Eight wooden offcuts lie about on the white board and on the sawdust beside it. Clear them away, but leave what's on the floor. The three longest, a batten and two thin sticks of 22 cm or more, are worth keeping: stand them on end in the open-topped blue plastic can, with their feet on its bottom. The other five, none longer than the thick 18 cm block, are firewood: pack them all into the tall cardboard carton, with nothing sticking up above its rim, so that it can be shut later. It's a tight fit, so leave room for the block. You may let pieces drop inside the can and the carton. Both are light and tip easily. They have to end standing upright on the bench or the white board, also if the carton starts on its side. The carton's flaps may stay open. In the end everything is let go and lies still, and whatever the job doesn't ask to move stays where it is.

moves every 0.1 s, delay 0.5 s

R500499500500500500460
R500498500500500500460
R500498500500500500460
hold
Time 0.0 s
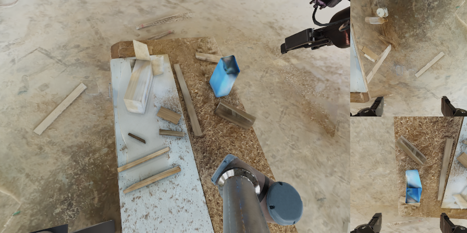C564 R586583347492587549402503480088 L372588302491588547402501478088

R500498500500500500462
R500499500500500500476
R500499500500500500489
R500500500500500500489
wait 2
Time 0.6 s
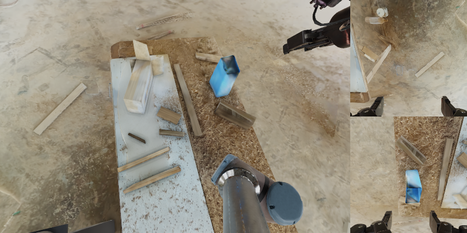C564 R586583347492587549402503480054 L372588302491588547402501478088

hold
R499500503500498500500
R496502511499493500500
R491504524498486500500
R484507540498476500500
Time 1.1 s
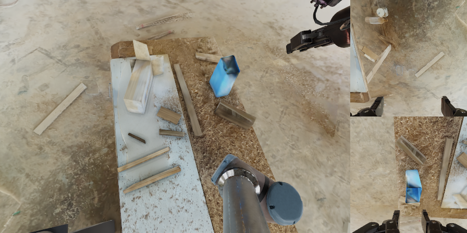C564 R586583347492587549402503480036 L372588302491588547402501478088

R475512556497467501500
R464520571497458501500
R451530584497450502500
R437542593498444503500
R422555599499439505500
R435547577500452504500
R424558576501450506500
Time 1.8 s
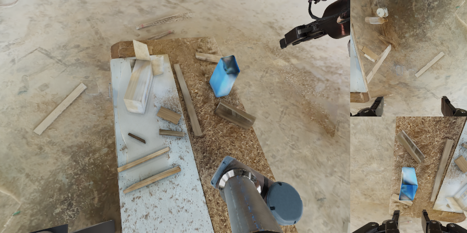C564 R583584355484588545407502463036 L372588302491588547402501478088

R412570573502449507500
R427558556501460506500
R413571555502456507500
R402582550503455509500
R420567538502464507500
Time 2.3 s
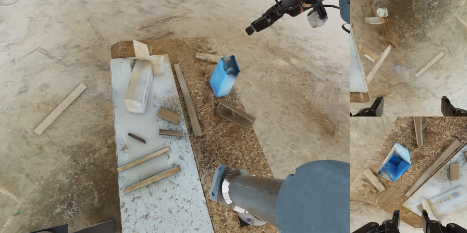C564 R565596381461588527440498420036 L372588302491588547402501478088

R410578533503462509500
R405584526503462510500
R424568518502470508500
R421572513502470509500
R426570508502473509500
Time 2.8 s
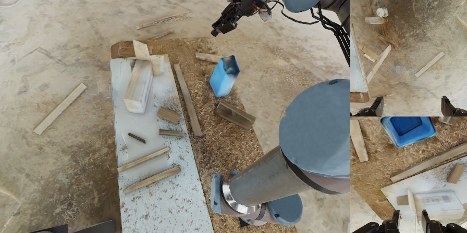C564 R540616399446584506482496402036 L372588302491588547402501478088

R431565504502475508500
R444553501502480507500
R462537500501487505500
R477522499501492503500
R488512500500496501500
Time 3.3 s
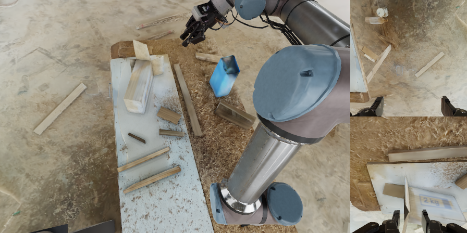C564 R515638406440579488518499402036 L372588302491588547402501478088

R494506500
R497503500
R498501500
hold
hold
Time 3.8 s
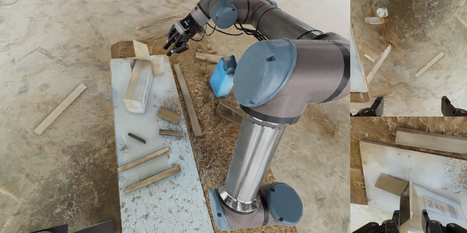C564 R500653407438575477536502407036 L372588302491588547402501478088

hold
hold
hold
R492512496
R475533489500501501500
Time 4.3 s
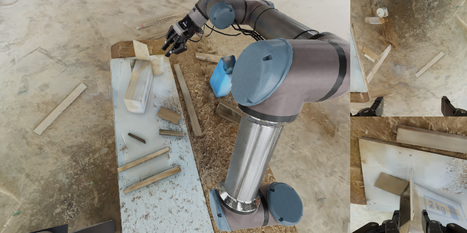C564 R499654407439575476537501407036 L372588302491588547402501478088

R467544484
R470539485
R478528488
R487516493
R494508496
R497504498
R499502499
R499502499
hold
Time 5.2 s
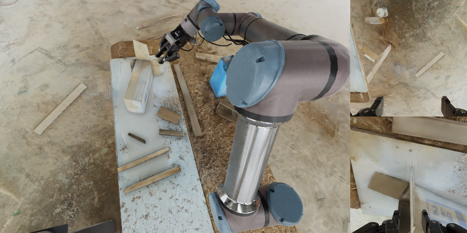C564 R492662403438575477537502407036 L372588302491588547402501478088

hold
hold
hold
hold
R501499500500500500464
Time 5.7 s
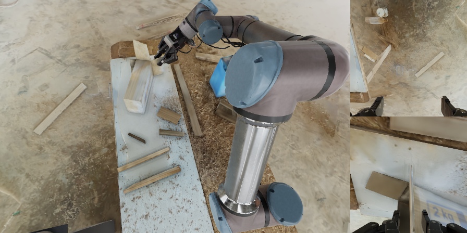C564 R490665402438575477537502407036 L372588302491588547402501478088

R501499500500500500464
R501499500500500500464
hold
R500499501501501500477
R500499501501501500491
hold
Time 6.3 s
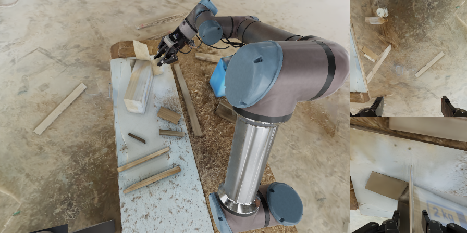C564 R490665402438575477537502407036 L372588302491588547402501478088

hold
hold
hold
hold
hold
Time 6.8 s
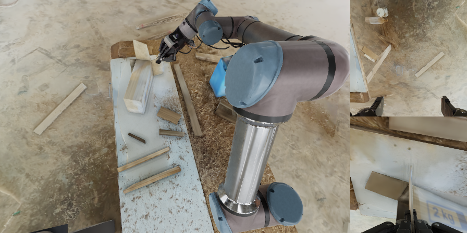C564 R490665402438575477536502407004 L372588302491588547402501478088

hold
R499488498
R498476496
R492459489503498501497
R486444483507496502497
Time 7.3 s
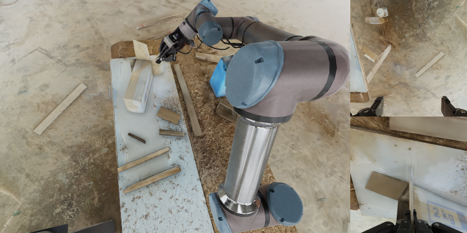C564 R490665402438575478536502407004 L372588302491588547402501478088

R479437474512494504497
R473433468516492506497
R469435461518491507497
R466436458520491508497
R464438455521490508497
R463440453521490508497
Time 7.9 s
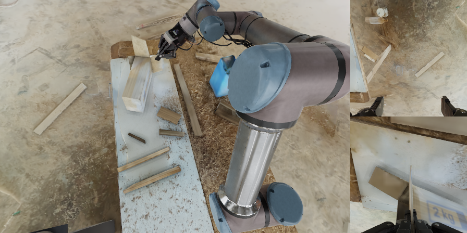C564 R489656400437575479537505407004 L372588302491588547402501478088

R462441451521490508497
R461443449521490508497
R460444448522490509497
R459446447522490509497
R468459459517492507497
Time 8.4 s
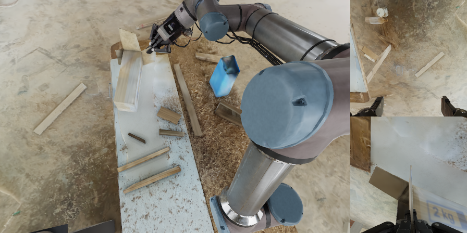C564 R480637389433573487543524413004 L372588302491588547402501478088

R478472471511495505497
R487484483506497503497
R493493491503498501497
R496497496
R498499498
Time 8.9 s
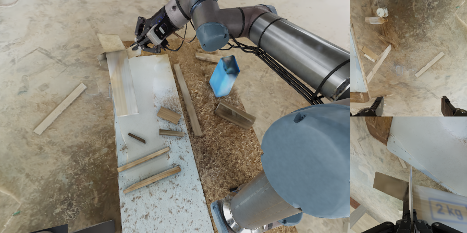C564 R469620375428569496548546426004 L372588302491588547402501478088

hold
hold
hold
hold
hold
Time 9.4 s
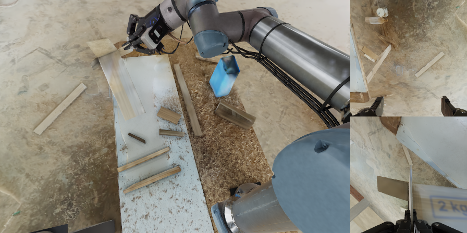C564 R465614369426567499549553431004 L372588302491588547402501478088

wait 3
R500502501501500501497
R499503504505498502497
R497506508511495505497
R495509511518491507497
R494512514525488510497
R494514514532485511497
R495514512538482512497
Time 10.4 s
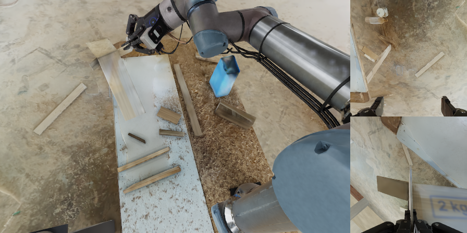C564 R465614369426567499550554432004 L372588302491588547402501478088

R496514508543481513497
R498513503546480512497
R500512497547481512497
R502511491547482511497
R504510487544484509497
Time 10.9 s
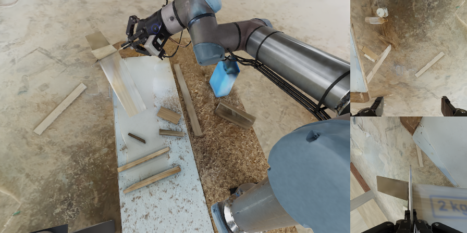C564 R463616372420560504550570449004 L372588302491588547402501478088

R505508484540486508497
R505507484533488506497
R504505486525491504497
R503504490516494502497
R502503494509497501497
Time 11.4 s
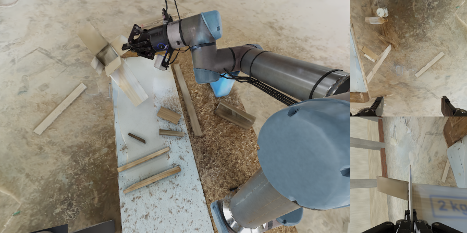C564 R463620373411545512545589497004 L372588302491588547402501478088

R501502497504498501497
R500501498
hold
hold
hold
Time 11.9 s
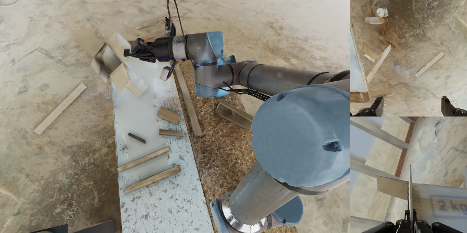C564 R464621370407534514537588530004 L372588302491588547402501478088

hold
hold
hold
R503506502
R509516504
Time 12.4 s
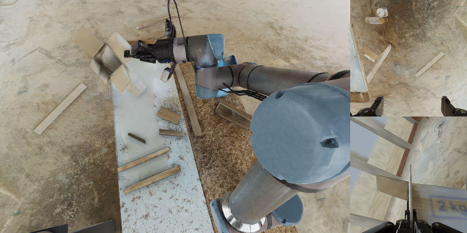C564 R464622369407533514536587533004 L372588302491588547402501478088

R512521505
R510518504
R507513503
R504507501
R502503501
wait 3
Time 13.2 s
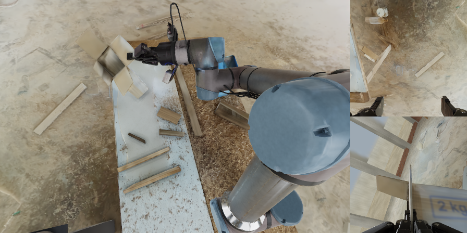C564 R466625370407533514536587533004 L372588302491588547402501478088

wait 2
R509502509
R531507528
R553510545
R559510550
R548508540
R533506526
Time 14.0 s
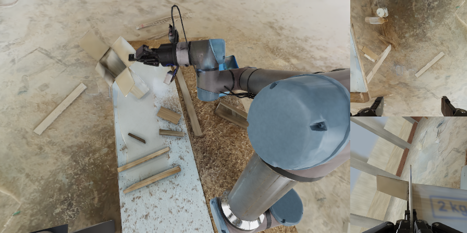C564 R467627370407533514536587533004 L372588302491588547402501478088

R518504514
R509502507
R504501504
R502500502
hold
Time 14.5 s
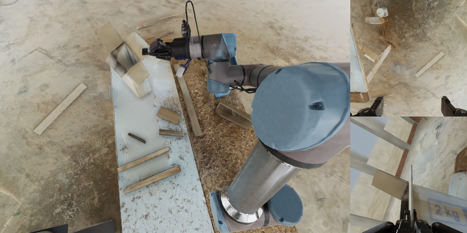C564 R479629381407533514536587533004 L372588302491588547402501478088

hold
hold
hold
hold
R499500499500500500540
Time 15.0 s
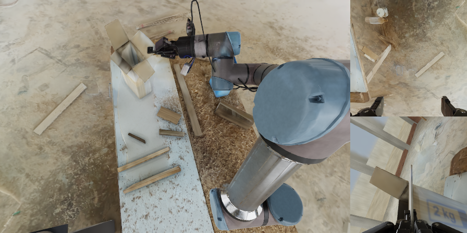C564 R483630384407533514536587533004 L372588302491588547402501478088

R499500499501500500540
R499500499501500500540
R499500499500500500540
R500501500500500500540
R500501500500500500530
R500501500500500500517
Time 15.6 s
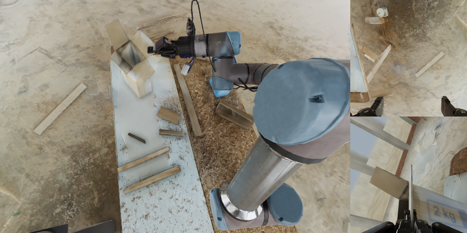C564 R483630384407533514536587533004 L372588302491588547402501478088

R500501500500500500517
R500501500500500500506
hold
hold
hold
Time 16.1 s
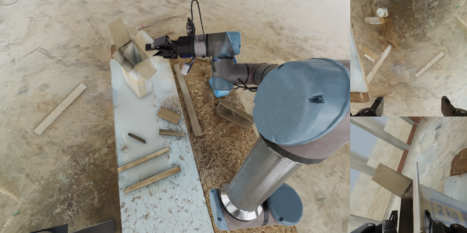C564 R483630384407533514536587533049 L372588302491588547402501478088

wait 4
R510490497
R519481493
R532466483504499497500
R542453474509499493500
R546445464515498489519
R547440456520498485519
R536453463517498488519
R525468473512499491519
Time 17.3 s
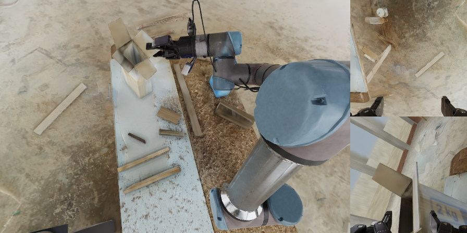C564 R484629383407533514536587533060 L372588302491588547402501478088

R514482483507499495506
R507491491504500497500
R504495496
R502497498
hold
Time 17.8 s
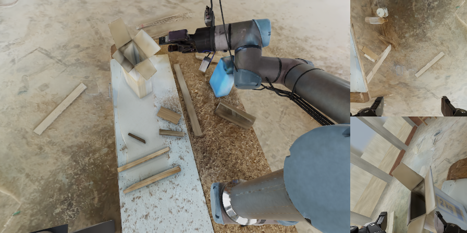C564 R497614374410540518544577546077 L372588302491588547402501478088

hold
hold
hold
hold
R500507500501500499500
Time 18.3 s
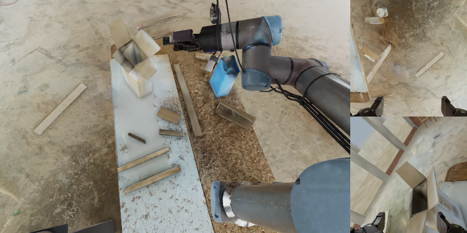C564 R500610371412542519546573550079 L372588302491588547402501478088

R503522496504498496500
R508545491510497491500
R513570482516494485500
R520594473521491479500
R525611462526488473500
R530622452528485469500
R525596459522487475500
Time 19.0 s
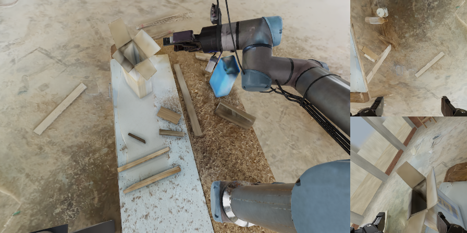C564 R500611371412543520547572551079 L372588302491588547402501478088

R527596453522485474500
R529592447521484473500
R531592441521482472500
R531586438520481472500
R528573443517483476500
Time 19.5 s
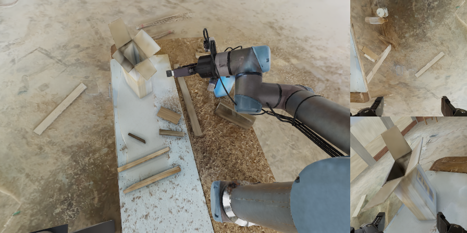C564 R506639362421556524554547569079 L372588302491588547402501478088

R522554455513486481500
R515535469508491488500
R509520482505494493500
R505510490502497496500
R502505495
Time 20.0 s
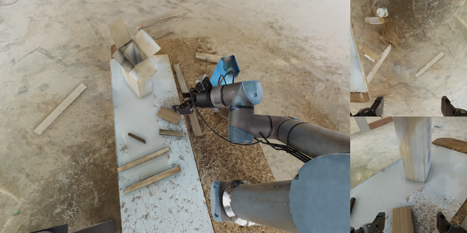C564 R515667347434571526550515586079 L372588302491588547402501478088

R501503498
hold
hold
hold
hold
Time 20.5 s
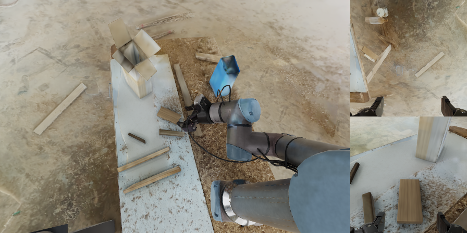C564 R520677338441576527542501591079 L372588302491588547402501478088

R496505503
R488517508
R479529513
R477533514
R481527511
R487519507
R493510504
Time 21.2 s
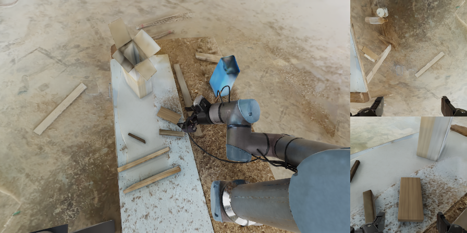C564 R519678337442577527542500591079 L372588302491588547402501478088

R496505502
R498502501
hold
hold
hold
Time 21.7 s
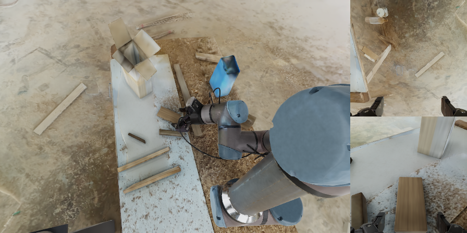C564 R514686340442577526542500591079 L372588302491588547402501478088

hold
hold
R501499500500500500460
R501499500500500500460
R501499500500500500460
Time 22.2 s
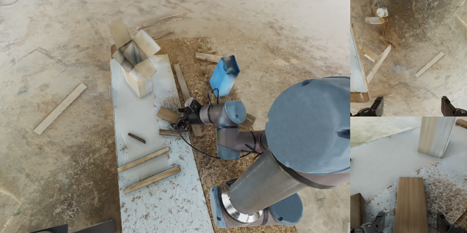C564 R513687341442577527542500591079 L372588302491588547402501478088

hold
R500500500500500500460
R500500500500500500460
R500500500500500500460
R500500500500500500460
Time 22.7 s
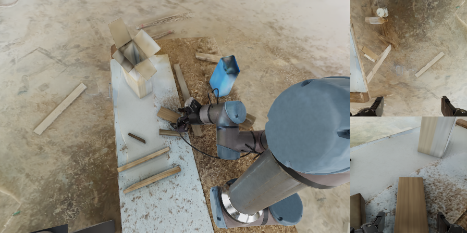C564 R513687341442577526542500591073 L372588302491588547402501478088

R500500500500500500460
hold
hold
hold
hold
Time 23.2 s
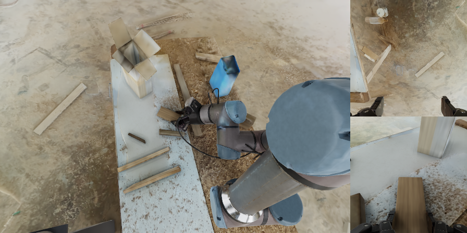C564 R513687341442577527542500591050 L372588302491588547402501478088

R500487500
R500473500
R500451500496502497490
R500433500493505493490
R501421500488508488490
R501412498484511484490
R501430497487509487490
R501427496485510485490
R501424496484510484490
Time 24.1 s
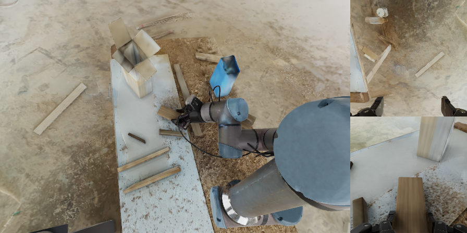C564 R514681341442577526542501591050 L372588302491588547402501478088

R501418497482512482490
R502411497481513481490
R502429496485510485490
R502427496485510484490
R502425496484510484490
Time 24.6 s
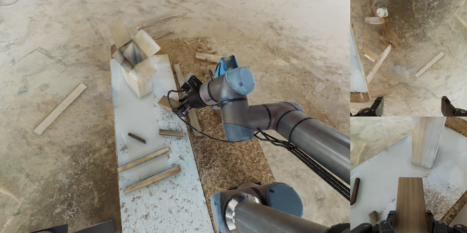C564 R514659341456588519551507586050 L372588302491588547402501478088

R501419497482512482490
R501413497480513481490
R501431498485510485490
R501452498489507489490
R501472498494504493490
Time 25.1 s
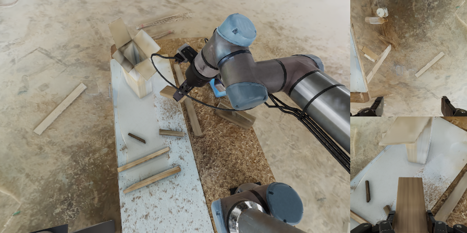C564 R514636341474596507562511578050 L372588302491588547402501478088

R500486499497502497490
R500494500
R500498500
hold
hold
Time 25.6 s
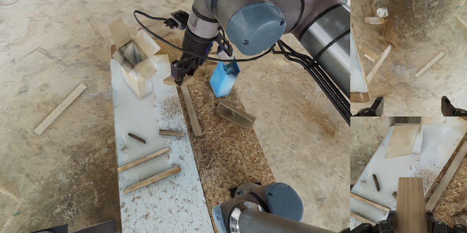C564 R515615340490599493572512568050 L372588302491588547402501478088

hold
hold
R498500503
R493496510500500499490
R485490520499500498490
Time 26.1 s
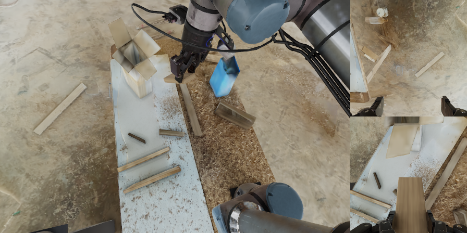C564 R515612340492599491573512567050 L372588302491588547402501478088

R475484533499501496490
R465480545498502495490
R455479555498502494490
R446481561498502493490
R438486564498502493490
R433492564499502492490
R430499560499503492490
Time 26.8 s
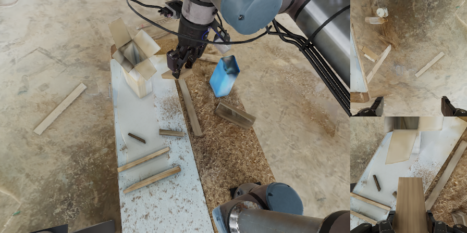C564 R511610344493599491573511567050 L372588302491588547402501478088

R430506554499503492490
R434512546500502493490
R440515538500502493490
R450516529500501494490
R463514520500501496490
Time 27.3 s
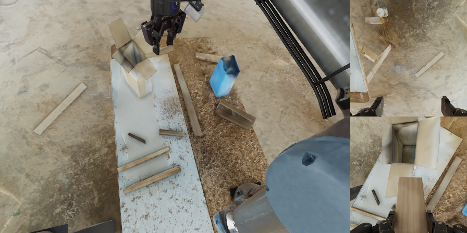C564 R495605362500599489575507565050 L372588302491588547402501478088

R476510512
R486506506
R493503503
R497502501
hold
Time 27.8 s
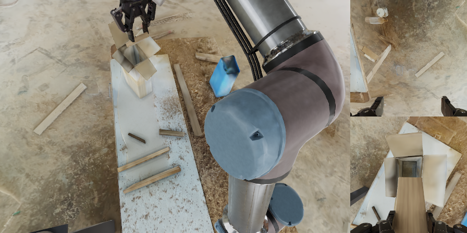C564 R477608375507599489577502564050 L372588302491588547402501478088

hold
hold
hold
hold
R500512504
